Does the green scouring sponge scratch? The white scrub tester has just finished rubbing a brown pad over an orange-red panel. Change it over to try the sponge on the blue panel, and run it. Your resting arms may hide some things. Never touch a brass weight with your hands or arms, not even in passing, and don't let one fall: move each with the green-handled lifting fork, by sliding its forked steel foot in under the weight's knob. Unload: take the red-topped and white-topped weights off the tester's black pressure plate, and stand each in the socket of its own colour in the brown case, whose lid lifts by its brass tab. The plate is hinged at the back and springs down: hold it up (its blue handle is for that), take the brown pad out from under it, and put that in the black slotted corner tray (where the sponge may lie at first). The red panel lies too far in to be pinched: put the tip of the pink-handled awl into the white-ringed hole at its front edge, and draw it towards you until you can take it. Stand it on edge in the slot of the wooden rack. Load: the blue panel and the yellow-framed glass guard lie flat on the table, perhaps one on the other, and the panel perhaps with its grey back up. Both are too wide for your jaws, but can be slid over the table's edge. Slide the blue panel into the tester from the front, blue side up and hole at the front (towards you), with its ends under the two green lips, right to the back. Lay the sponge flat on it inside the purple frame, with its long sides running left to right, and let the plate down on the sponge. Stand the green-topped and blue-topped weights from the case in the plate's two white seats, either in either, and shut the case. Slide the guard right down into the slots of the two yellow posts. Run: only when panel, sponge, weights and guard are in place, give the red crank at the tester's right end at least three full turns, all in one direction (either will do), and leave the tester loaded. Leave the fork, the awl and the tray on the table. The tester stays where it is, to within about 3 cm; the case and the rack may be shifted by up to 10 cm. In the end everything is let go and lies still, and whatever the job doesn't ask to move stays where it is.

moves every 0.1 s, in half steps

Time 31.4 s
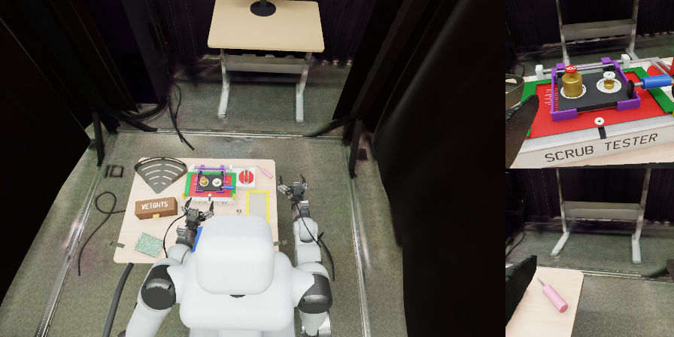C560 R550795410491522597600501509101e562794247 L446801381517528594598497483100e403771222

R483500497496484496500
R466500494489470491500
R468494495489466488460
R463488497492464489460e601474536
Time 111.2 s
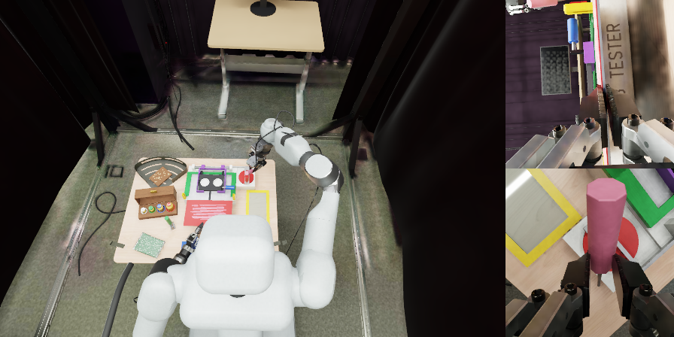C560 R505808420475597494426485565020e565702355 L444830358542501591501600499003e411773219

R525522523509482489490 L497464453499502501498
R528528526512482486490 L505460473486508500498
R540538533517478480490 L510452485472514500498
R543546530520476478490 L520434489470520501498
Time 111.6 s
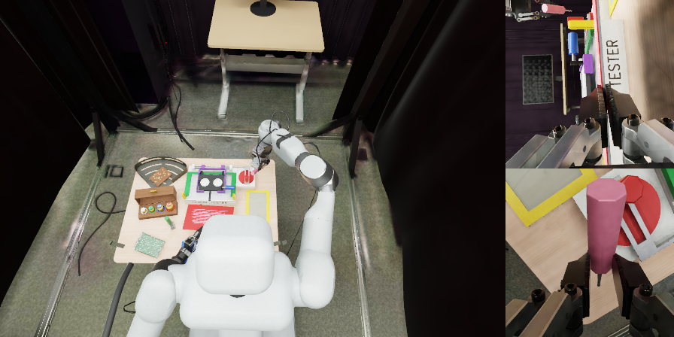C560 R512815426487599501416488552020e562704356 L446824352549515586500599483003e405762212

R543548528520476478490e501518501 L524434491470522501498e415432499
R538550522523480478490e511520500 L527436491472522500498e398430518
R529552519526484481490 L533440488472524500498
R528554512526486478490 L538442488470524498498
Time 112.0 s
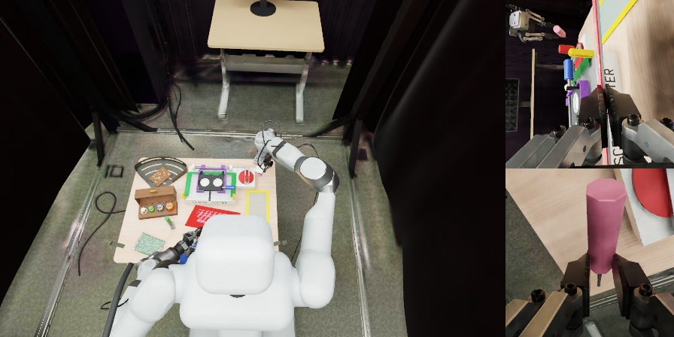C560 R521824433502598519408494540020e563707356 L451814349561533572498592460003e388750216

R530556510526490478490 L537442489470524498498e400436561
R521554505527496479490e507528499 L538442491472524497498e394430577
R514554500530500479490e506540500 L541448488470524498498
R500558492530506485490 L544450488469522499498
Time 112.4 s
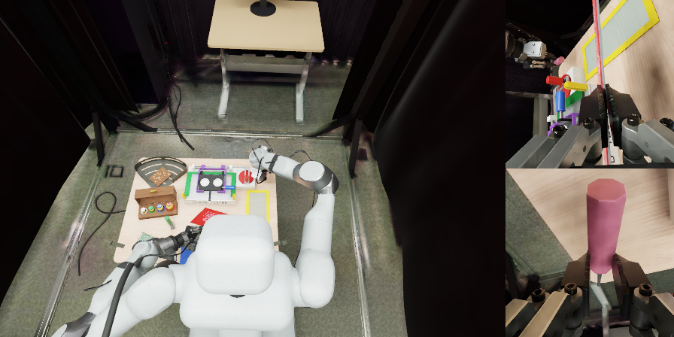C560 R526834436517590540408500539020e563712356 L459805346572546552493580440003e370738230

R497556491529510486490 L545450489470520501498
R493548490516506490490 L547452491470518501498
R494538491504500496490e494544497 L551454490467516501498e440438622
R503514503503500497521e510532496 L554460487466514502498e444420640
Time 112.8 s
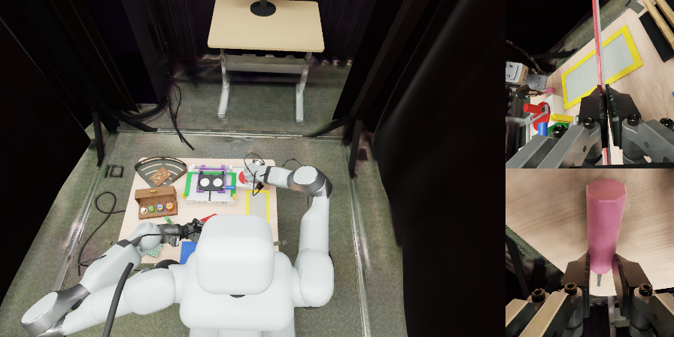C560 R526843434523584549409501542021e560719356 L468797343577556531486562423003e358727252

R503504503500502500521 L558466483466514505498
R499500501500500500517 L548476481472510505498
R500498503500500500505 L536486485480506505498
R502470490497498500500 L529492486484502504498
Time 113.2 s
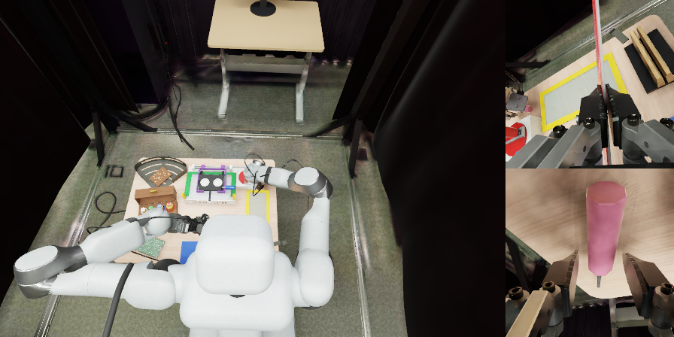C560 R526843434523585548409501542039e562720356 L477792341576562516481546413003e354707279

R500444477493496498500e538472494 L524494488487502504498
R498430477493496498500e543468492 L523492489489502503498
R487448457489492500511 L533492488483500505498
R485462439484488498511 L543492484479498507498
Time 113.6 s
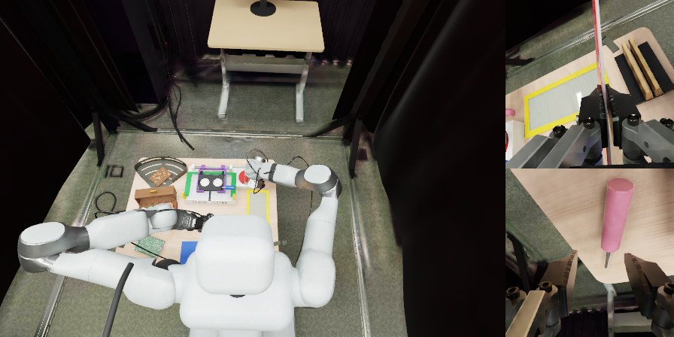C560 R526832427523587543408505538044e568714354 L482791338574566509481534408003e357695293

R490470429482486495508 L548492478479500507498e534460584
R492478455489490497500 L531494484486500503498e520482550
R485484456492490497500e513496496 L534496484487498504498
R480486442489488494500e511500497 L541500482481494510498
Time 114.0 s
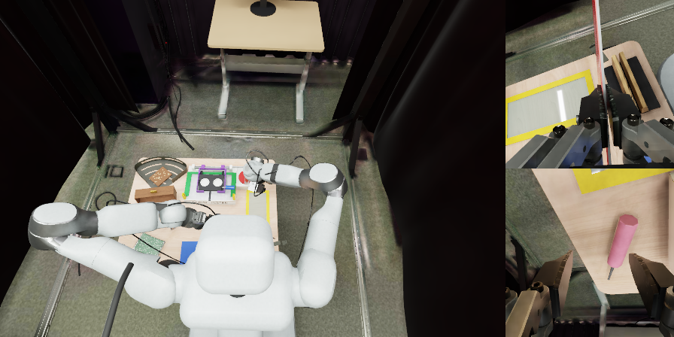C560 R524828416522590537405511531049e572710354 L489791335571570502483521404003e363689306

R467486429486484494500 L551500475480496511498
R475490454492488497500 L534498484489498505498e526494547
R471490458493490498500 L533502482491496508498e526500544
R464490448492488497500 L539506479487490513498
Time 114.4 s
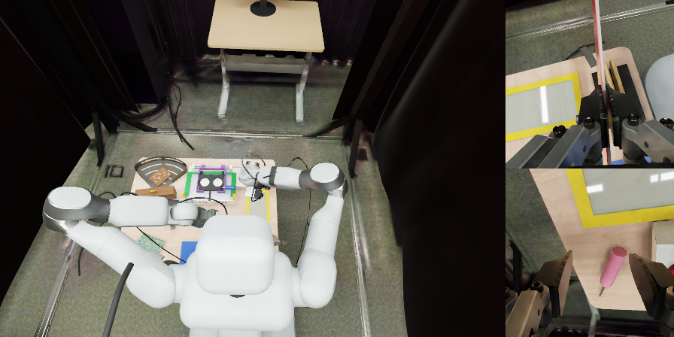C560 R520827406522592532404515522049e571709354 L496792332565576499487509401003e370686318

R453490437489486497500 L549506473486492514498
R467492457492490497500 L533504482490496510498
R468494458493490498500 L527508485494496511498
R463492447490488498500 L527516488494490517498
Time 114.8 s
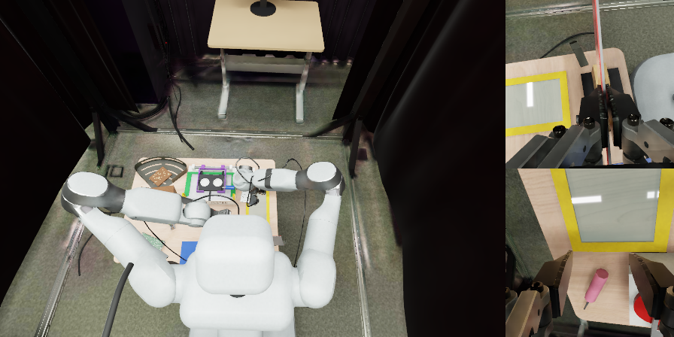C560 R513826396522594528403518514049e569708354 L502795330558582497493501400003e380684330

R454492438489486500500 L530516482494492517498
R467494460493490498500 L524508485497496511498
R475494468493494498500 L514508492501498510498
R475494468493494498500 L507510496503496511498e552472528
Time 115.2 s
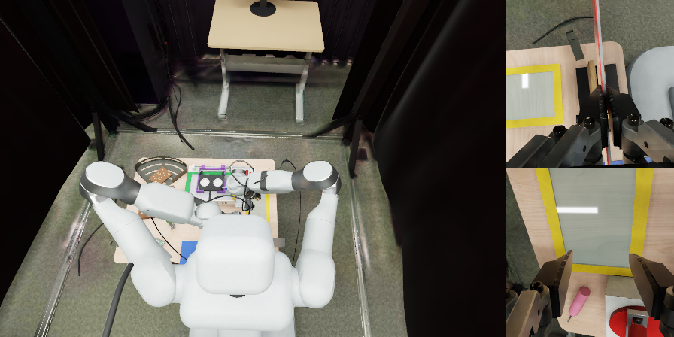C560 R507825387521595523402519508049e566708355 L505798328550587498498499400003e390683338

R476494470494492500500 L506510494501498510498e556466526
R481494474494494500500 L503508497503498509498
R485494479494496500500 L503508500501498507498
R486496483e483486503 L504506499501500507498e538474511
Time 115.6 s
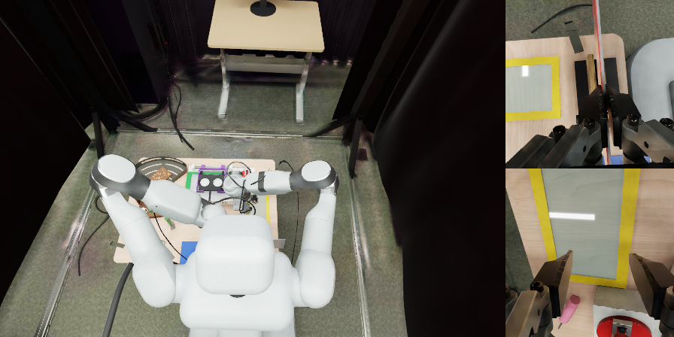C560 R504824382520596520402519504049e564708356 L506800327544590499500499400003e398678342

R489496486497496500500e483484503 L504504499e539470509
R490496490 L500504503503498506498
R490498490499496499500 L499504501503498506498
R489498486496496499500 L503504500501500504498
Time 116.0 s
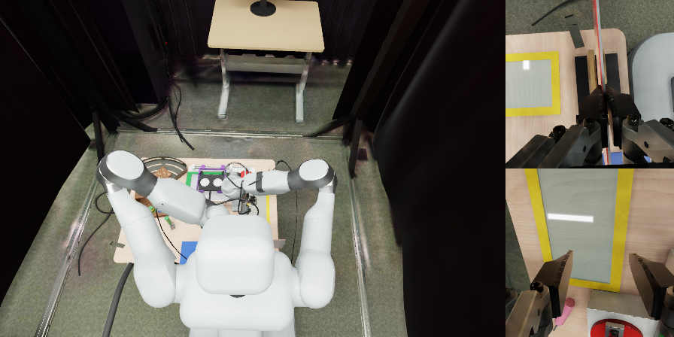C560 R502824380520596519402520502049e562706356 L506801327541591501501500400003e404674344

R493498490 L504500499e527476502
R497498497 Le523478500
hold
hold
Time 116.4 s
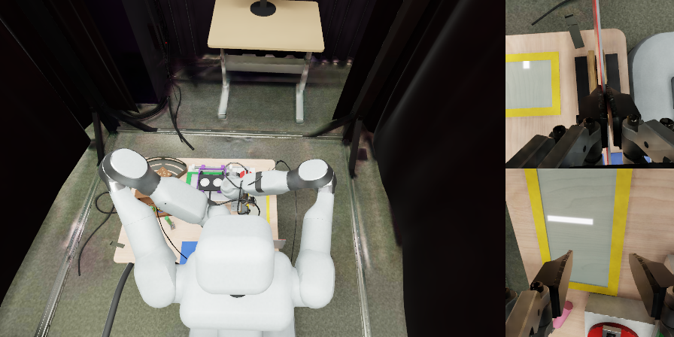C560 R502824379520596518402520501049e561706356 L506801327540592501501500400003e407672344

hold
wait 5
L501508499
L501518496
L499524499
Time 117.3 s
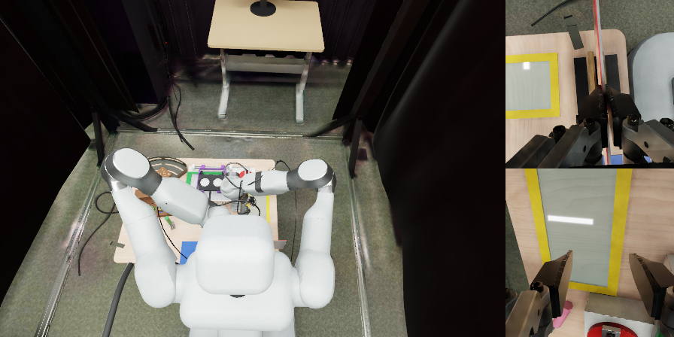C560 R501823379520596518402520501049e561706356 L507803326541591501501500400003e408673345

L496524501
L497522503e515508510
L497524500e517510512
L496530499
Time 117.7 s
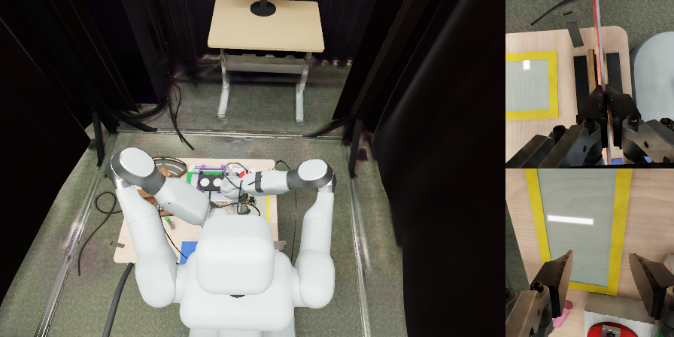C560 R501823379520596518402520501049e561706356 L507807327541591501501501400003e410675347

L494534497
Re494490500 L497536500499498501498
Re494490500 L500536503
L500524503499498501528
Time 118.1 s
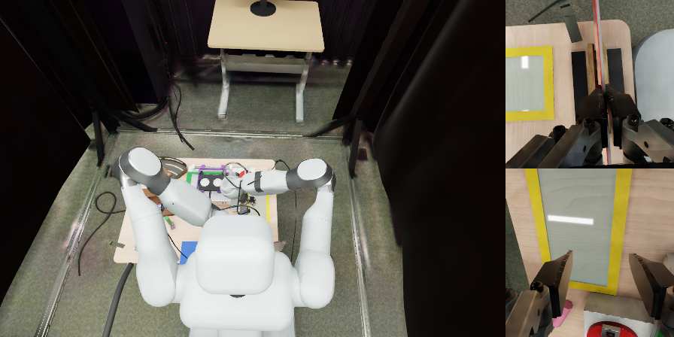C560 R501823379520596518402520500049e560705356 L507812327540591501502500400005e413680350

L500512503500500500528e494518506
L499504501501500501522e491512503
L499502501500500500507
hold
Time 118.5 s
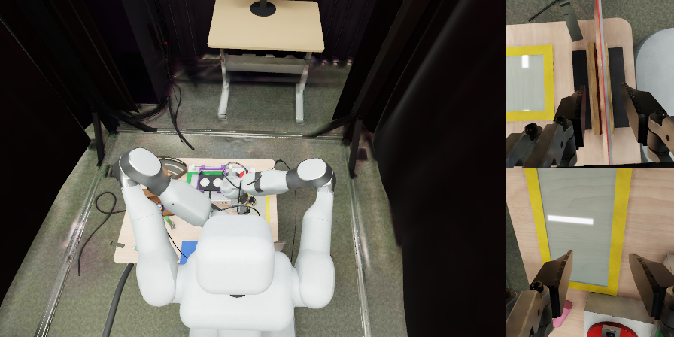C560 R501823379520596518402520500049e560705356 L507813327540591501501500400029e412682350

hold
hold
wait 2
L484474501500500497500
L469448502497500494500
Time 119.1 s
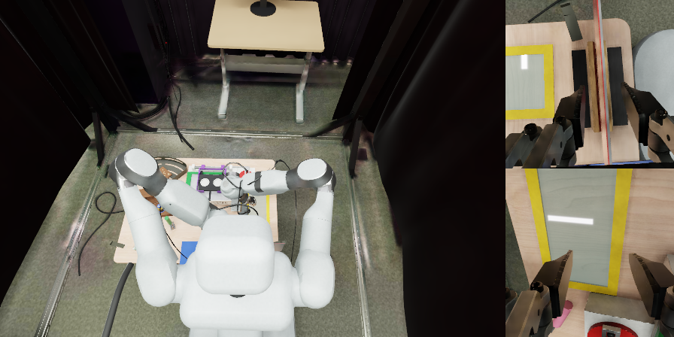C560 R501823379520596518402520501049e560704356 L505810327542591500501499400029e407681347

L463436502497500491500
L460456508495502477500
L457476508489504466500e368526416
L443494510488502464500
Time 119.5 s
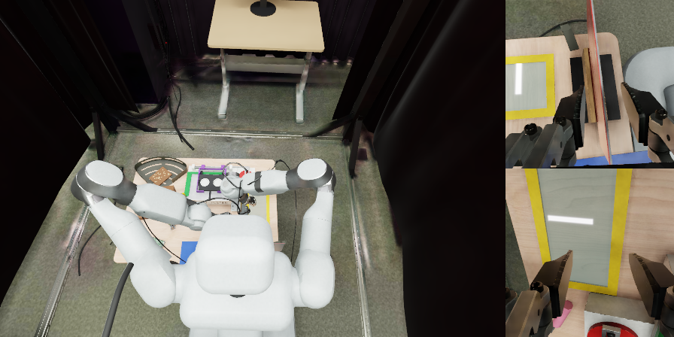C560 R501823379520596518402520501049e560704356 L497802328558581493496494400029e386679332

L445494515492502463500
L438500513498502463500
L435504513503500463500
L431512509509498466500e422566400
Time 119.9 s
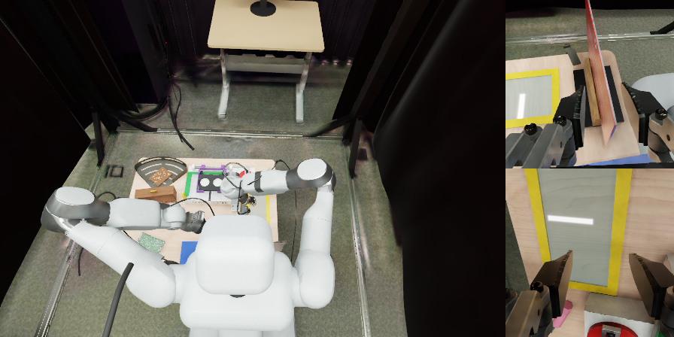C560 R501823379520596518402520501049e560704356 L486801329578562492491497400029e367689314

L431516506517498469500e434568397
L435522505526496475500
L439528500530492482500
L445530495533488491500
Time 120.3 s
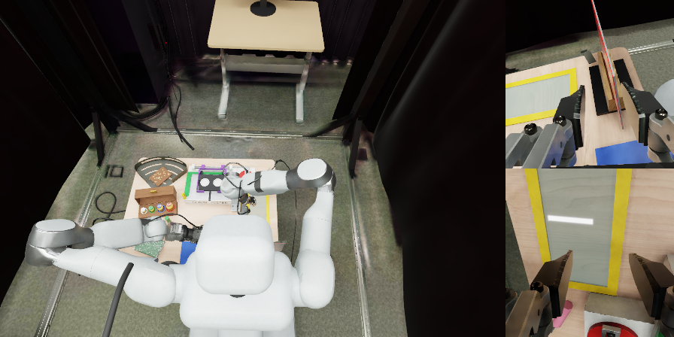C560 R501823379520596518402520501049e560704356 L474805330587550505494519402029e356702293

L451530492534486495500e470580334
L468520495528486498500
L470518498521486502500
L479514495518488502500e515558374
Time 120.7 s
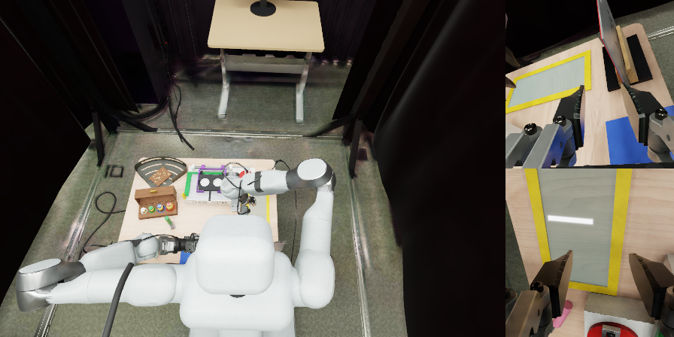C560 R501823379520596518402520501049e560705356 L466811328585548521502537407029e354713266

L482514490516490502500e522560373
R500530500 L483516494518486502500
R500560500 L476520487523484506500
R503574497 L475522480520484506500
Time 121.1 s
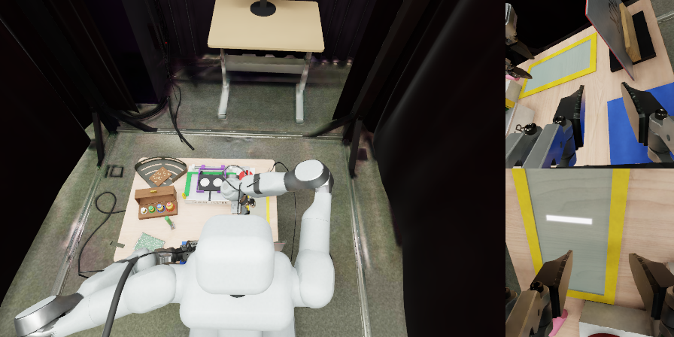C560 R501830379520596518402520500049e559709357 L461815325581547536509550414029e360722242

R503570497 L469528471520480509500
R503566500 L461536465524476513500
R503544500e506552497 L475526471514482509500e534490437
R501526499e511544495 L475526468511484509500e529486455
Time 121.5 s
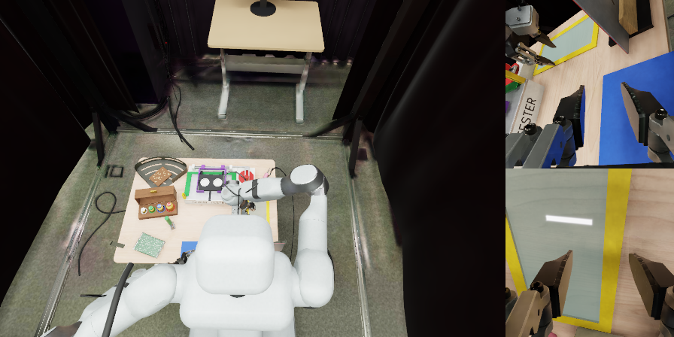C560 R501841379520596518402520500049e557717357 L455821320571547553515563424029e369723224

R500520494 L470534460518482513500
R503516497 L474534459511482509500
R514508500 L472534460513482510500e542496451
R524502502 L465534461521482516500e550500449
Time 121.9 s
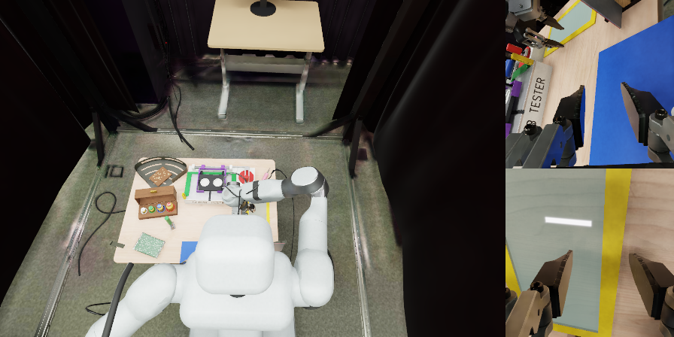C560 R502843379520596518402520501049e559720356 L449827314560544567517574435029e378722213

R523500500e527510493 L475534457513486510500
R531500501e534510492 L475532460515484510500
R538502496 L470532460525482515500
R545502498 L470540454529482516500
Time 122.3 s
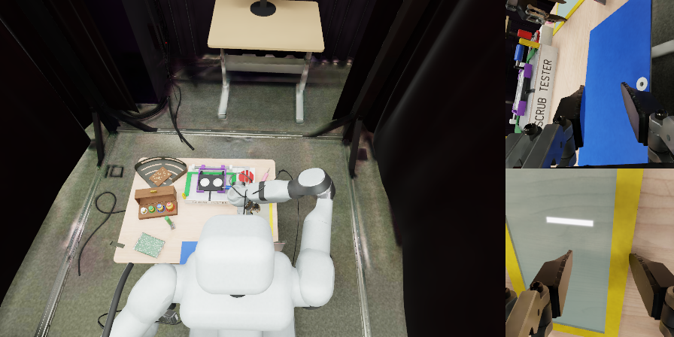C560 R508843379520596518402520501049e565721355 L443832305548537579516585450029e390726203

R545500498 L472538463531484517500
R548500498 L478532471532486516500
R548500498 L483526477534490515500e577568479
R547500499 L487522487535494513500e574574487
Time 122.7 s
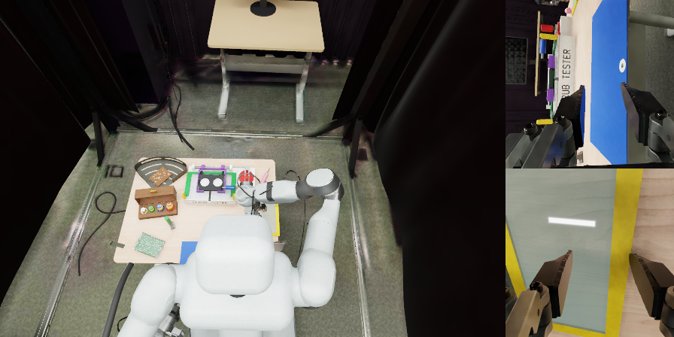C560 R516843379520596518402520501049e571719353 L440836300538521590509596474029e403736198

R545500501 L486518497537494512500
R525486500 L489514503527496510500
R507474499 L497512503515498507500e532542505
R497472500 L499504504511500503500e531530501
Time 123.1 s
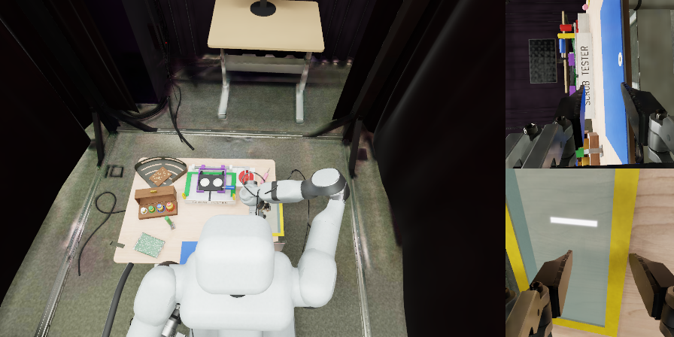C560 R520840379520596518402520501049e575716352 L440838299536507593503600491029e411747199

R497476500 L493502507510498502500
R500480500 L493502507508498503500
R497482500 L496502504507498504500
R500484500 L499502504507500504500
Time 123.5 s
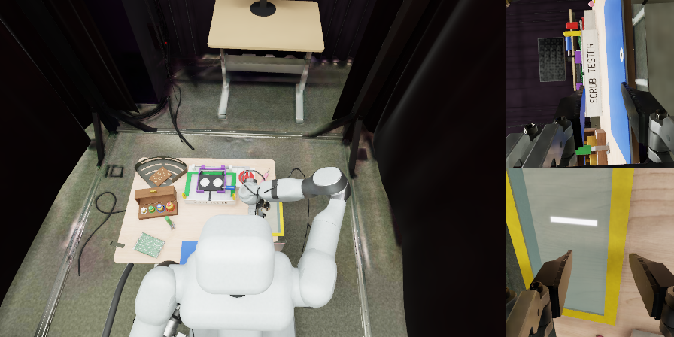C560 R519837379520596518402520501049e575714352 L439838300535502594501600497029e414750199

R499484499 L500502503507500502500
R500484500 L499502504507500502500
R500490500
R503496500e496488501
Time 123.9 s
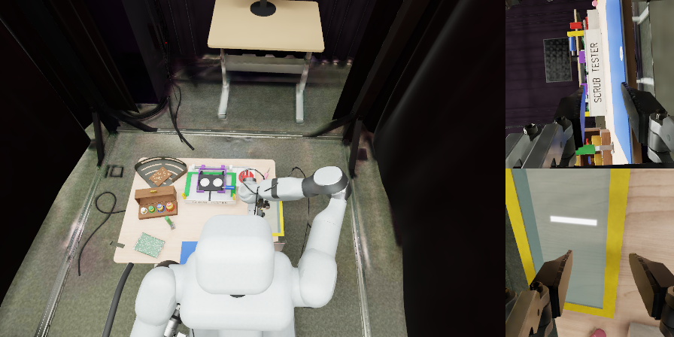C560 R519835379520596518402520501049e575713352 L439839300535500594500600500029e414752201

Re496490501
hold
hold
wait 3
R492486500494512508500
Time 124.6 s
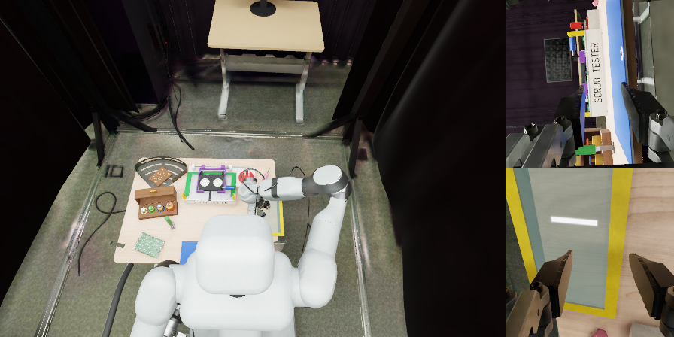C560 R519834378519597516402519502049e576711352 L439839300535499594500600501029e414753201

R486472500488524517500
R484460512488530522540
R484460512488532522540
R483460511488532522540
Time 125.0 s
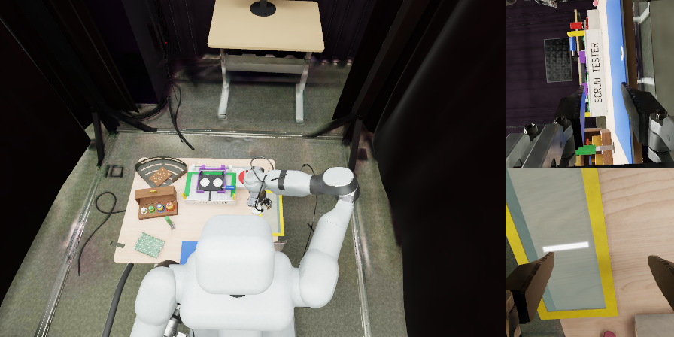C560 R515828378507600504402506520084e583711349 L439839300535499594500600501029e414753201

R483462511487532521522
R484462510487532521510 L505524511
R486462511487530521500 L509550524500502500500e515550527
R486462508487532521500 L512536536
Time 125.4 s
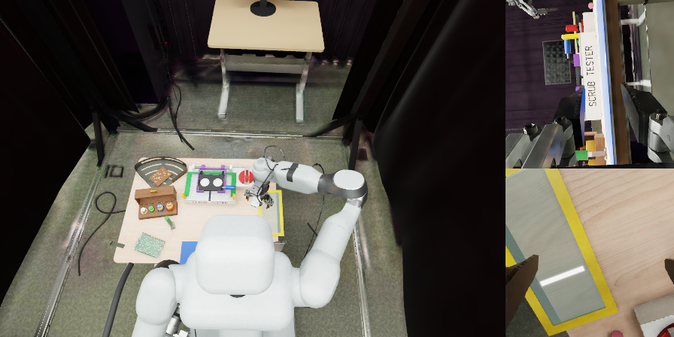C560 R511820378492599494409495541099e589711346 L440844303536499593500600501029e416757203

R486464508487532521500 L511510540
R486464508487532521500 L511498540
R484464510485532522500 L512500541
R483464508487530524500 L508500526500500500470
